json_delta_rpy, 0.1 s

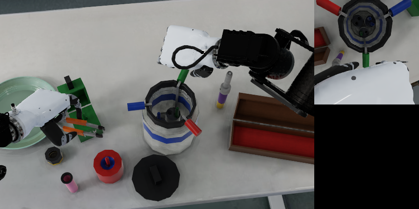R 539 -31 172, 8 4 -100, 45 89 8, 37, tips -27 114 187, -32 174 207, -38 125 157, -59 130 148, -79 136 140. L 452 207 115, -11 -51 -85, 95 -30 5, 29, tips 10 115 196, 12 178 203, 23 127 151, 45 133 145, 66 138 140. Camera 82 64 888, 47 -4 -88, -8 -100 0

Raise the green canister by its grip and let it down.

{"right": {"grip": 0.45}, "left": {"position": {"x": 8.8, "y": 7.4, "z": 3.8}, "rotation": {"roll": -0.1, "pitch": 0.0, "yaw": 4.2}, "grip": 0.37}}
